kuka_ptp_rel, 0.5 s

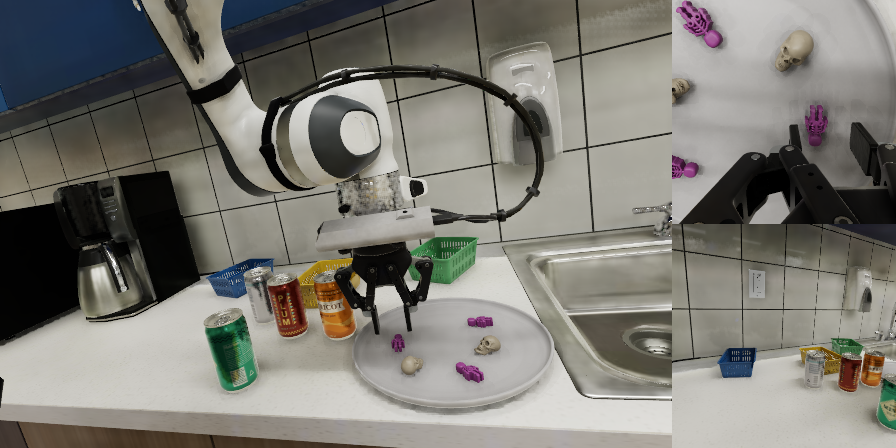R joints -38 4 19 -147 -2 151 -29, 428 -149 42, 0 0 -100, -14 99 0, 43. Camera -39 -269 287, 92 34 -17, 31 -93 -20

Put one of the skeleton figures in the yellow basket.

PTP_REL {A1 -0.03, A2 1.85, A3 -0.23, A4 -0.03, A5 -1.65, A6 1.74, A7 0.93}
GRIP(38.5)
